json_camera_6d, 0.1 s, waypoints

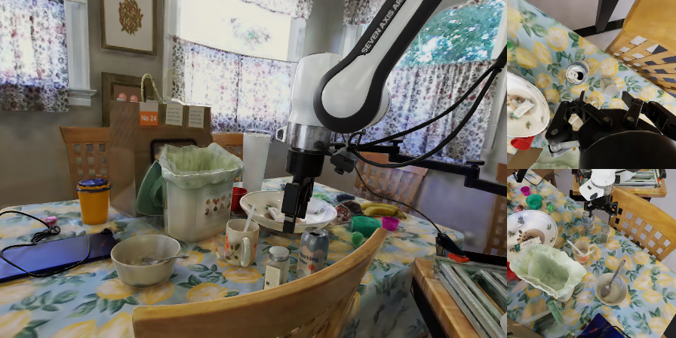R 89 119 641, -11 97 23, -40 16 -90, 88. Camera 408, 8 -97 -22
{"arm": {"position": [0.089, 0.119, 0.641], "rotation": [0.909, 0.193, -0.370, -0.402, 0.163, -0.901], "gripper": 0.088}}

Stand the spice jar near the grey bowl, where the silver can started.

{"arm": {"position": [0.060, 0.130, 0.619], "rotation": [0.897, 0.175, -0.406, -0.433, 0.165, -0.886], "gripper": 0.087}}
